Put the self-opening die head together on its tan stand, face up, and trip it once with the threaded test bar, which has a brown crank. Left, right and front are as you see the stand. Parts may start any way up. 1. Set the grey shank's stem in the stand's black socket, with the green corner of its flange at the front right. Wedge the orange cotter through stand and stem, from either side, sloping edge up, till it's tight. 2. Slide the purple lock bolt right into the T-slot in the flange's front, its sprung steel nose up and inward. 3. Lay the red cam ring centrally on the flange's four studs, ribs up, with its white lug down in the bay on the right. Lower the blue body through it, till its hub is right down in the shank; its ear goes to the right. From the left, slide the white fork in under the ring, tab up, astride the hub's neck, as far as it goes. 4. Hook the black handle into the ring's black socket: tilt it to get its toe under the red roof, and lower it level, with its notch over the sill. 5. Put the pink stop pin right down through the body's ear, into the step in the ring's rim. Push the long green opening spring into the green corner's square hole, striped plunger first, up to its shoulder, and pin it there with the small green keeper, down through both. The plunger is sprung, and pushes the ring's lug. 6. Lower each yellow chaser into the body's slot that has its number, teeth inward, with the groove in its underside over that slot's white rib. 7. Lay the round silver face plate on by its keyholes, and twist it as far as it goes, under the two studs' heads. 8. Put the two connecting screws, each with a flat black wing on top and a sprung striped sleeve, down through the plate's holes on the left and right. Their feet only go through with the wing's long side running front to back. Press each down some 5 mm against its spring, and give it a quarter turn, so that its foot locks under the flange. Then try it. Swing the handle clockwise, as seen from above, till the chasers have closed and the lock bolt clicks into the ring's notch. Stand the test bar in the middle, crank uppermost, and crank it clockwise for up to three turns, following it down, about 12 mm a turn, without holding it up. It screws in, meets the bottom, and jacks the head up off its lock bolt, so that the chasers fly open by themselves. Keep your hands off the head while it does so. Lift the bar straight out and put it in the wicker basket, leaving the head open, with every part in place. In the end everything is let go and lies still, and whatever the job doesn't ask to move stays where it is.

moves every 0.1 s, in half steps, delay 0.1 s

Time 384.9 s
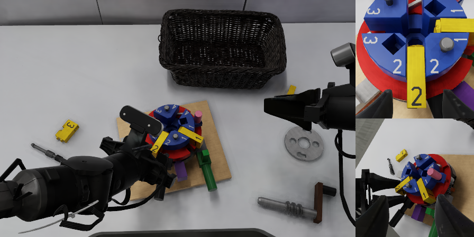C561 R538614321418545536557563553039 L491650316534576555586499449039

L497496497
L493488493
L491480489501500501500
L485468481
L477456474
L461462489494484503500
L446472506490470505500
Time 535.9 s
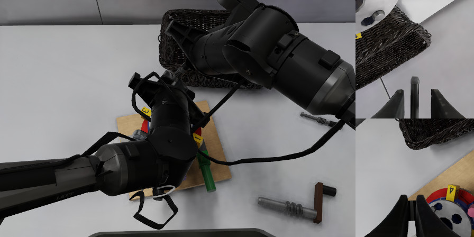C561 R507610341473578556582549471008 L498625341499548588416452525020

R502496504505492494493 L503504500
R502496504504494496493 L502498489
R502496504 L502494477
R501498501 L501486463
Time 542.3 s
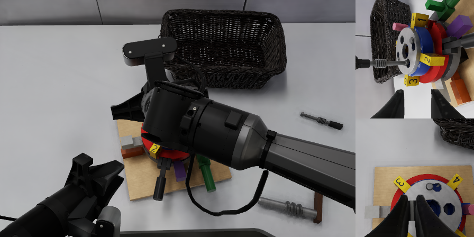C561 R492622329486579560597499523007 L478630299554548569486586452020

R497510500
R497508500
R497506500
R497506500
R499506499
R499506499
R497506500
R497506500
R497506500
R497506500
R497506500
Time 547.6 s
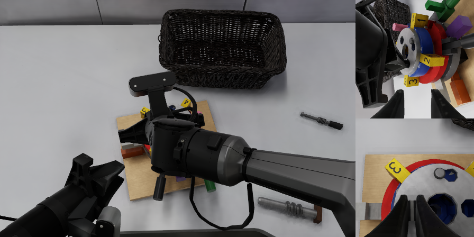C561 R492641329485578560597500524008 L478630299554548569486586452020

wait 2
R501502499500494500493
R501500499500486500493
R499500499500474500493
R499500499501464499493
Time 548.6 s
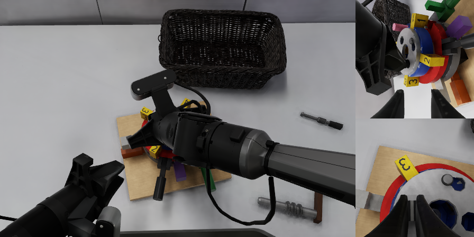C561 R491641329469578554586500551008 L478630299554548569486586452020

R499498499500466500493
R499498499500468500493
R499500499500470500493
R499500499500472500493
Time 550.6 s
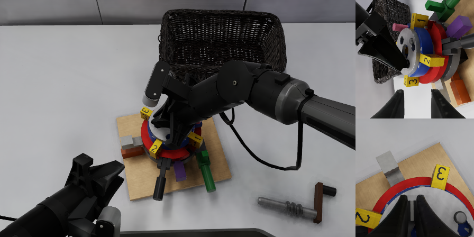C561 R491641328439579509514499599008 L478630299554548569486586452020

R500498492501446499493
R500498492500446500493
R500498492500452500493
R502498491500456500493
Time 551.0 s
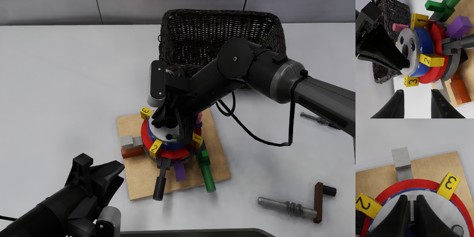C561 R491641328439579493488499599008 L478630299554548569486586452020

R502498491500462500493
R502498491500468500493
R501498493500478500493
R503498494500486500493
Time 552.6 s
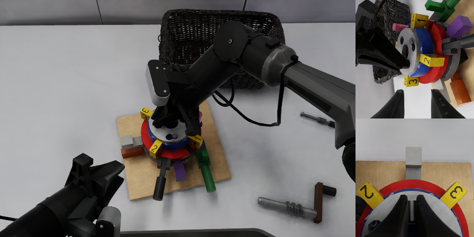C561 R491641328441579484473499596008 L478630299554548569486586452020

hold
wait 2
R501494496
R501488496
R501484496
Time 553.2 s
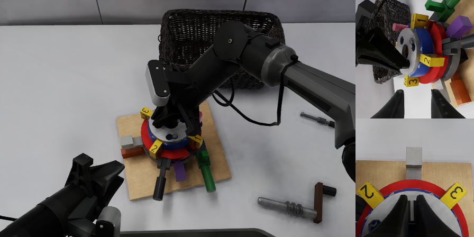C561 R491641328441579484472499596008 L478630299554548569486586452020

R501480496
R501484496
R500486497
R500490497
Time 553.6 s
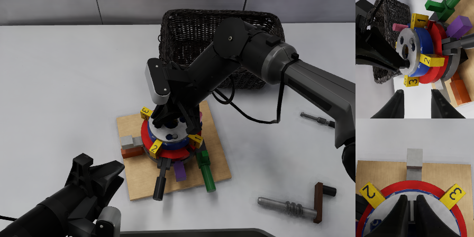C561 R491639328441579484471499596008 L478630299554548569486586452020

R500490497
R500490497
R500490497
R500490497
R500492497
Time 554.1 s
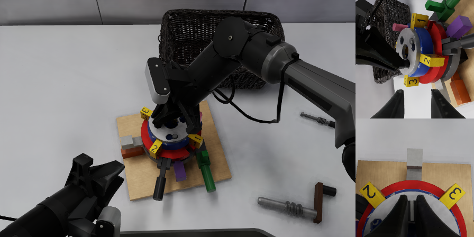C561 R491639328441579484472499596008 L478630299554548569486586452020

R500492497
R501492499
R500492497
R500492497
R500492497
R500492497
R500492497
R500494497
R501494499
R501494499
R501494499
R500494497500500500527
R500494497500500500527
R500494497501500501520
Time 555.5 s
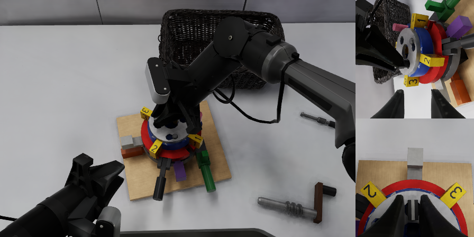C561 R491639327442580483472500596031 L478630299554548569486586452020

R497494503
R497494503
R497498503
R497498503
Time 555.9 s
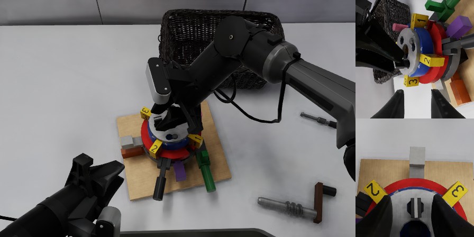C561 R492638327442580483472500596033 L478630299554548569486586452020

R504488504
R512478505
R529476518501506501500
R546478533504510498500
R560486546508516497500
R568492553510520495500
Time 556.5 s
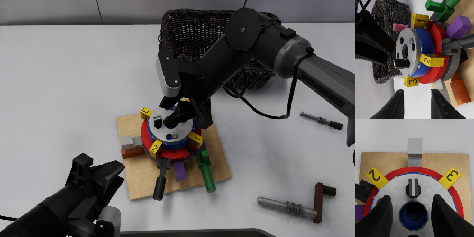C561 R498636331443581486475499597033 L478630299554548569486586452020

R571498556510522495500
R574506553508522494500
R576508550507522493500
R578508548508522491500
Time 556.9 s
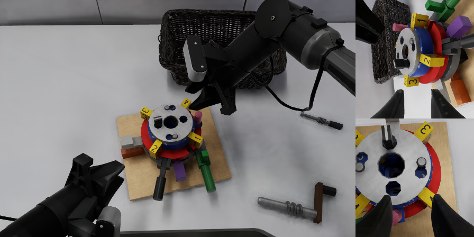C561 R511636338445584494485497599033 L478630299554548569486586452020

R556504537507516495500
R556508534507516495500
R564510534507518495500
R576514539507520493500
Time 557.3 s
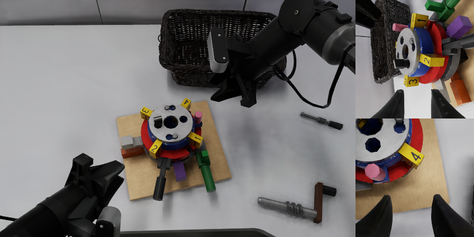C561 R523637344449586501495496600033 L478630299554548569486586452020

R560510532508516494500
R560514530507516493500
R567518528504518493500
R577520529505520491500
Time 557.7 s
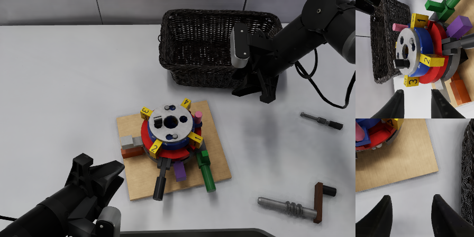C561 R532638347453588506501495600033 L478630299554548569486586452020

R562516524505516494500
R562520521504516493500
R566524519502516491500
R577528519502518491500
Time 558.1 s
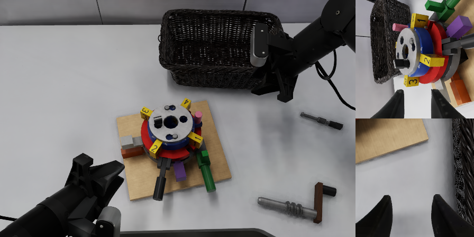C561 R545642350459591509511495599033 L478630299554548569486586452020

R562522518503514494500
R562526512501514493500
R567530509500516492500
R577540507498518490500
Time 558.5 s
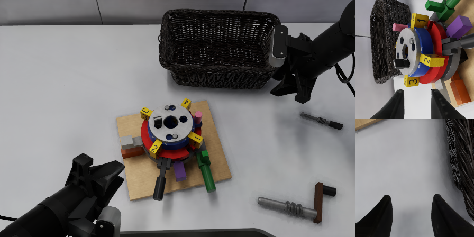C561 R554645351463592511518495598033 L478630299554548569486586452020

R561532510501514493500
R563534505498514493500
R567540501497514492500
R572544498497516492500
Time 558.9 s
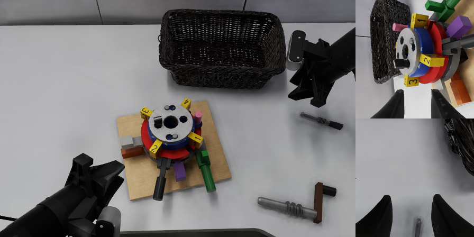C561 R565649351468594512525496597033 L478630299554548569486586452020

R551536500497512494500
R544534499498510496500
R540530498498508496500
R538532497498508496500
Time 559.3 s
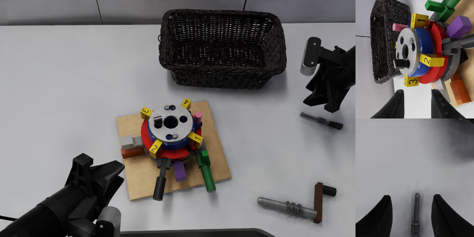C561 R574653349472595511532498595033 L478630299554548569486586452020

R537530498498506496500
R527524500
R521522500500504497500
R518520500
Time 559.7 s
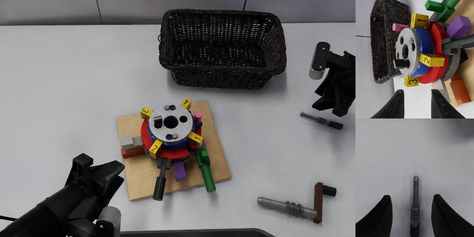C561 R578655348474596511534499594033 L478630299554548569486586452020

R518522500500504497500
R518522500
R517522499499504499500
R517520499
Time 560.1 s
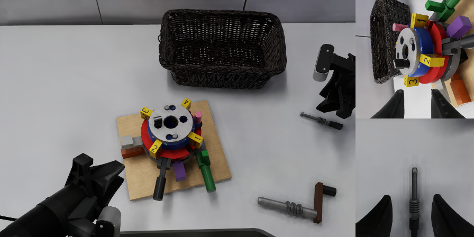C561 R581656348475596510536499593033 L478630299554548569486586452020

R513518501
R507516501
R503516503
R501514501
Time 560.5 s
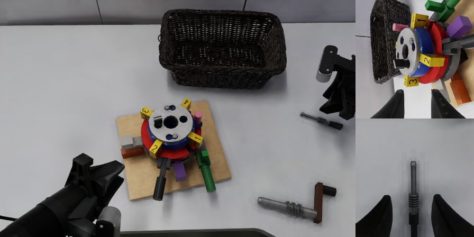C561 R582657348476596510537500593033 L478630299554548569486586452020

R501514501
R500514503
R502514504
R502512504
R502512504
R502512504
R502512504
R502512504
R500512503
R501508501
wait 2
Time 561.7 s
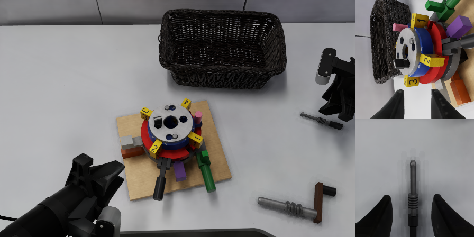C561 R583658348476597510536499593033 L478630299554548569486586452020

hold
hold
R490522505500502500490
R485540508500504500490
R486538506500504500494
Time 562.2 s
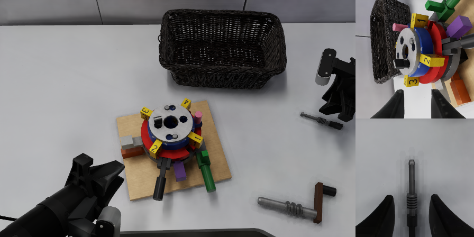C561 R583661348477597511537499593025 L478630299554548569486586452020

R483538507
R483532507
R483530507
R486524506
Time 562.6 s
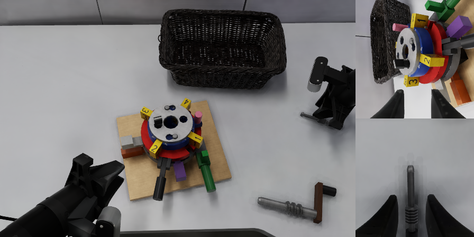C561 R582667349477597511538499593024 L478630299554548569486586452020

R488520505
R488516505
R487516502
R490512502
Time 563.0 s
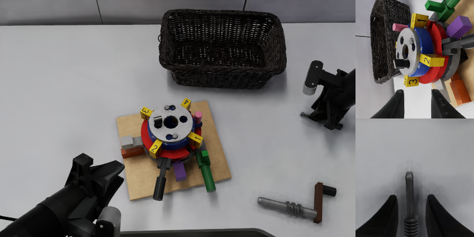C561 R581670349477597511539499592024 L478630299554548569486586452020

R489512503
R489514503
R487512502
R489508501
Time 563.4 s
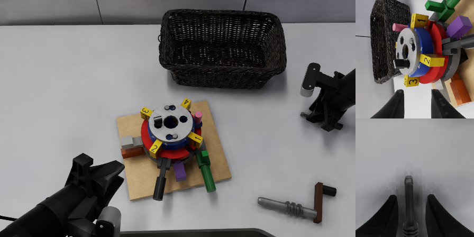C561 R580672349477597511539499592024 L478630299554548569486586452020

R492502500
R492500500
R492500500
R492500500
R492498500
R492498500
R494500500
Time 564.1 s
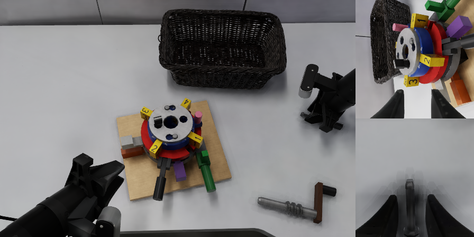C561 R580673349477597511538499592024 L478630299554548569486586452020

R494500500
R494500500
R497500500
R497500500
R496498502
R496500502
R497500500
R497498500
R496498502
R496498502
R497498500500500500476 L503490508503500506511
R497498500500500500476 L507480517508502512511
R496484499499500501489 L517464526514504521506
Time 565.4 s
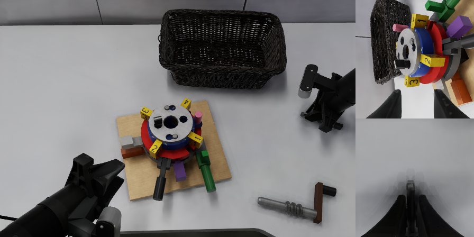C561 R580673349477597511538499592006 L479627300554547570482588455030

R496470496499500501495 L523454531517506526500
R492442500500504503495 L526450534519506530500
R489414506503506503495 L523452537519506533500
R478398518509512505495 L519460533517506532500
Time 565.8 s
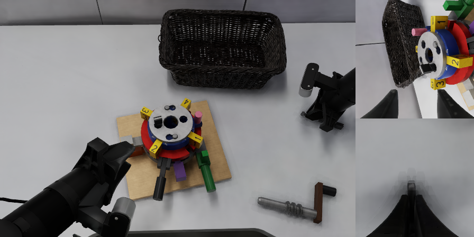C561 R579668349476596511540500592006 L483619304552547572470588465030

R469398526510516507495 L514468529513506528500
R462404527512518508495 L514472526513504525500
R467424522510516507495 L509480519508502518500
R461426519509518511495 L509480519508502518500
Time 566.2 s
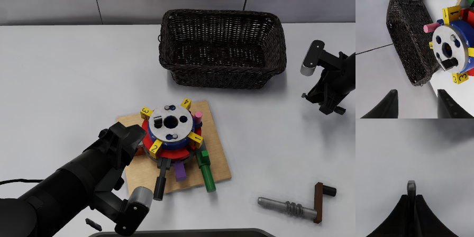C561 R574655353475595518547496588006 L487614308549548573456586473030

R454422521511522515495 L511478521507504519500
R446414524511526518495 L514474523510506522500
R457430518509518514495 L509484519507504517500
R451434515504522517495 L511482518507506519500
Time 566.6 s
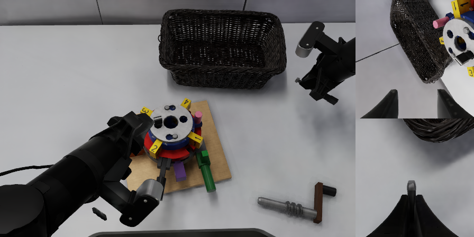C561 R568646356471592525558496581006 L489610310547548574447582480030

R441434512501526523495 L515476522507506522500
R441436512501526523495 L515476522507506522500
R431436511498528526495 L515474525510508525500
R426436511496530529494 L518474527510510528500
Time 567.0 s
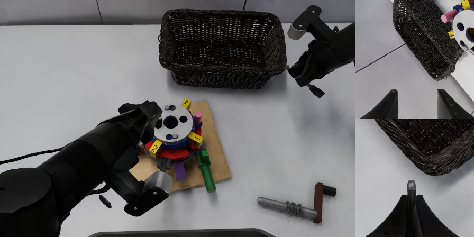C561 R559640358465589529568503573006 L492606313546550574438577487030

R438446506496524523494 L515480522507508522500
R434446502493526526494 L522492533507508519500
R426446501490528529494 L528504544507506517500
R442452502493522523494 L526506537505506512500
